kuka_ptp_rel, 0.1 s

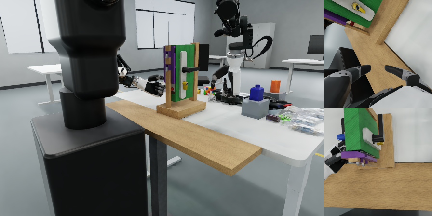R joints 102 -32 -60 75 30 15 -19, 405 -235 167, -18 77 -61, 57 -42 -70, 23, tips -3 114 203, -4 158 209, -13 120 143, -34 125 145, -52 130 146. L joints -42 29 8 -82 -25 2 -35, 416 83 161, 50 -79 36, 70 12 -71, 20, tips 11 115 205, 12 156 209, 20 120 144, 41 126 145, 59 131 145. Camera -231 -769 348, 55 78 -30, 81 -58 -1

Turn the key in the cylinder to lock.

R: GRIP(26.4)
L: PTP_REL {A1 0.01, A2 -0.03, A3 -0.01, A4 0.07, A5 0.03, A6 -0.05, A7 -0.02}
L: GRIP(22.1)
